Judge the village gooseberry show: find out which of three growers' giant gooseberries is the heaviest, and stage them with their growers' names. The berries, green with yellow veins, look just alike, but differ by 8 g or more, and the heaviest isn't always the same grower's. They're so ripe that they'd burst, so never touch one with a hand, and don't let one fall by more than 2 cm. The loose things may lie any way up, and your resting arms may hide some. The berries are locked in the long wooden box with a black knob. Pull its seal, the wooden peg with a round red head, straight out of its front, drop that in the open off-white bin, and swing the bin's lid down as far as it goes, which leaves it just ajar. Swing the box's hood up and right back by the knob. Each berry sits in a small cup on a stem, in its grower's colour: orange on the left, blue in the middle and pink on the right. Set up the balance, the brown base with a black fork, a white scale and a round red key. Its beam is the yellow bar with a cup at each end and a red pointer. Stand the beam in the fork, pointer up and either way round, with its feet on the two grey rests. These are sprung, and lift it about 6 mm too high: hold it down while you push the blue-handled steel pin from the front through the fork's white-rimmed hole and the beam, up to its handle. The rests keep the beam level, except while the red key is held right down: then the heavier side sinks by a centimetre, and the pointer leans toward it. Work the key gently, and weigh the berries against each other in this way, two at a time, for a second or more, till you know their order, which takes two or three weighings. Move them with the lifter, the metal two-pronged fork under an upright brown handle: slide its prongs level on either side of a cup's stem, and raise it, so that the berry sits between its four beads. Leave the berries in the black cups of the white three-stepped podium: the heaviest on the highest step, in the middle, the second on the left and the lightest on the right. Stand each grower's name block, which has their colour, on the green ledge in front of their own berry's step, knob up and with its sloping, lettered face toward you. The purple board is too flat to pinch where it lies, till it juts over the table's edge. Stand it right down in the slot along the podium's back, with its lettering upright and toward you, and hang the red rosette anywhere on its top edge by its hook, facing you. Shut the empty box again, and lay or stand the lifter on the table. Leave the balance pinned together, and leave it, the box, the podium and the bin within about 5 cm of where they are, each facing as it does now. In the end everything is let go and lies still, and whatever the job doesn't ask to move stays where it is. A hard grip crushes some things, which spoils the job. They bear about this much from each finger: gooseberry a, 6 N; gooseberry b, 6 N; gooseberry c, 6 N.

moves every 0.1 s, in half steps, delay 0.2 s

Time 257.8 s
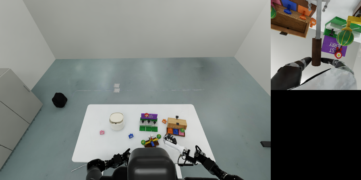C546 R556752364494533594404524486019e626707270 L532778341547550573584500446000e424739303

L504464498
L507460497
L505462496
L505462496
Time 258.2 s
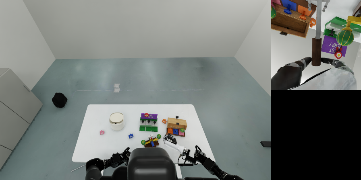C546 R556752364494533594404524486019e626707270 L532773341547550573584500446000e422738304

L504462498
L504462498
L505462496
L505462496e498506492
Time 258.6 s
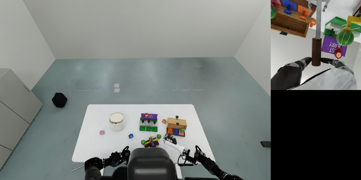C546 R556752364494533594404524486019e626707270 L532768341547550573584500446000e421737304

L505460496e500508488
L507466488
L508472491
L505472496
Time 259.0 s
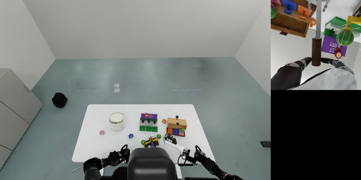C546 R556752364494533594404524486019e626707270 L532761341547550573584500446000e420736304

L503466495
L505460496e504508490
L505460496e506512487
L508468486
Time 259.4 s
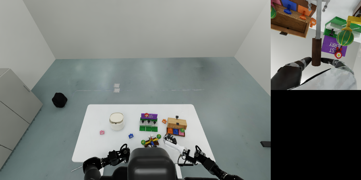C546 R556752364494533594404524486019e626707270 L532755343546550573584501446000e420736304

L506466490
L506466494
L505476496e506506494
L503486495e505510491
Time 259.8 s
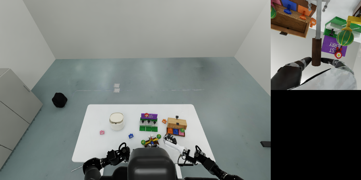C546 R556752364494533594404524486019e626707270 L532751341547550573584500446000e421737303

L506492490
L506490494
L506490494
L504492493
